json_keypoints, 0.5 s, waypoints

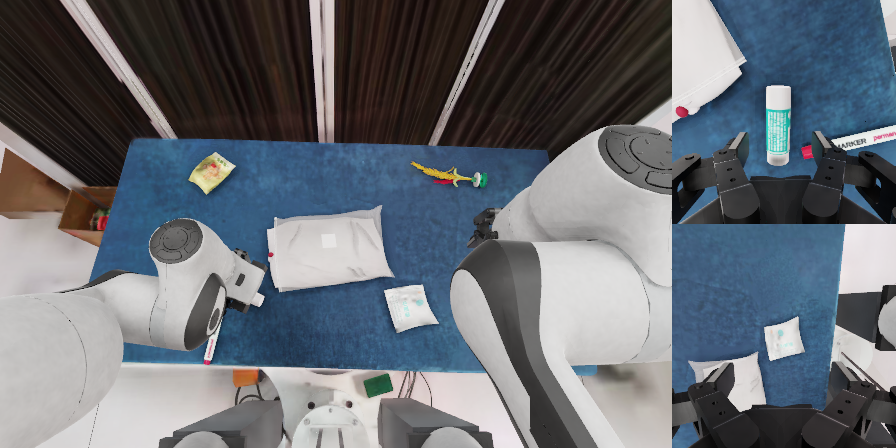R 323 -243 313, -2 -1 -100, -100 -1 2, 85. L 351 193 70, -1 0 -100, -92 38 0, 56. Camera 193 -12 860, 36 -2 -93, -1 -100 1
{"right": {"points": [324.9, -241.7, 433.1, 375.2, -242.2, 312.2, 270.3, -242.8, 314.1]}, "left": {"points": [351.6, 193.3, 190.0, 315.8, 207.3, 70.1, 386.0, 178.2, 69.8]}}

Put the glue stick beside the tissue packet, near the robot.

{"left": {"points": [353.5, 190.1, 184.5, 318.2, 204.2, 64.5, 388.3, 174.7, 64.4]}}
